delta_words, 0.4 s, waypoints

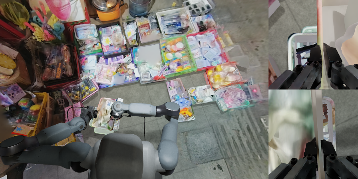R -138 1310 210, -16 99 -3, 96 15 -24, 7. L -292 1316 257, 24 85 47, 96 -14 -24, 6. Camera 1576, 1 95 32, 100 -2 0

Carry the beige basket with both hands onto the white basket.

R left 22 down 30 near 18 ccw 4 close 7 L left 22 down 27 near 29 tipnear 1 ccw 2 close 6
